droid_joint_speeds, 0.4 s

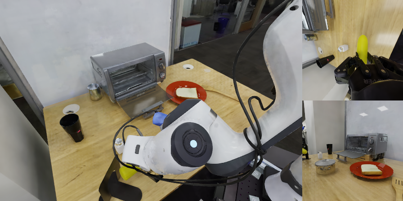R joints 21 5 7 -140 -59 154 9, 489 222 105, 44 -17 -88, -82 32 -47, 37. Camera 324 431 615, 39 -65 -65, -86 -51 0

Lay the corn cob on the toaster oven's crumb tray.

[-0.11, -0.01, -0.12, 0.04, -0.23, 0.03, 0.07, 1.00]
